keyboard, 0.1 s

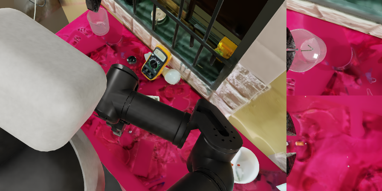R -74 901 211, 0 100 1, 42 0 91, 27. L -189 812 665, 0 100 0, -48 0 -88, 2. Camera 939, 0 94 35, 100 0 0

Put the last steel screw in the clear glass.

R> x1 L> x2
